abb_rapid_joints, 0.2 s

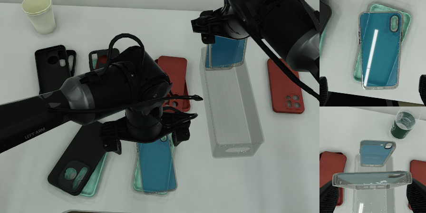R joints 28 109 -99 -19 55 25, 464 -125 232, 57 0 -82, 14 -98 10, 74. L joints -49 113 -89 3 69 -63, 273 16 116, 3 -1 -100, 23 -97 2, 99. Camera 20 -28 691, 50 4 -86, 8 -100 0
T_ROB_R: MoveAbsJ [28.1,109.3,-98.9,-19.3,55.4,24.6], vmax, fine, tool0;
T_ROB_R: g_MoveTo 74.3;
T_ROB_L: MoveAbsJ [-48.9,112.9,-89.2,3.3,68.6,-63.2], vmax, fine, tool0;
T_ROB_L: g_MoveTo 98.5;

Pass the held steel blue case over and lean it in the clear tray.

T_ROB_R: MoveAbsJ [22.1,116.1,-108.6,-10.9,56.1,18.5], vmax, fine, tool0;
T_ROB_R: g_MoveTo 63.9;
T_ROB_L: MoveAbsJ [-51.8,114.9,-90.9,7.9,67.4,-67.0], vmax, fine, tool0;
T_ROB_L: g_MoveTo 99.8;
